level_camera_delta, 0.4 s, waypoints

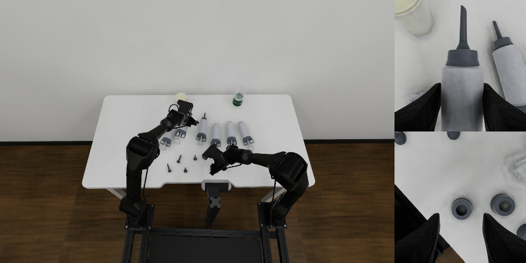R 96 1010 379, -20 97 13, 65 4 76, 45. L -55 978 637, 18 85 50, 93 1 -36, 43. Camera 1079, 0 87 50, 100 0 0

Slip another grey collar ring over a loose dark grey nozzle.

R500500500500500500501 L490510501493495502488
